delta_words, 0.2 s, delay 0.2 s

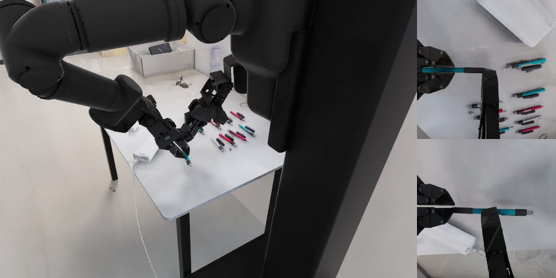R -90 557 870, -51 86 -6, -81 -50 -30, 6. L -76 559 791, 37 83 41, 83 -50 27, 11. Camera 617, 1 54 84, 100 -1 0

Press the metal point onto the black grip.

R right 0 tipaway 0 open 25 L left 1 tipaway 0 close 11
